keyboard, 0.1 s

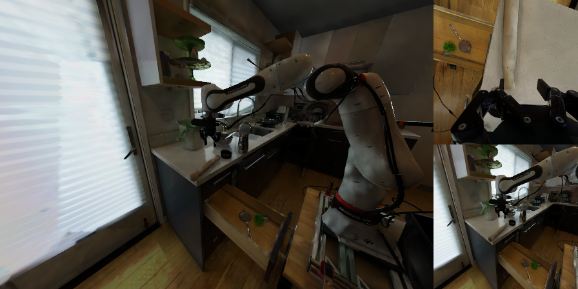R -38 279 720, 2 100 3, -89 0 46, 64. Camera 413, 0 36 93, 100 -1 0

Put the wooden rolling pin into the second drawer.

> a2 f4 s4
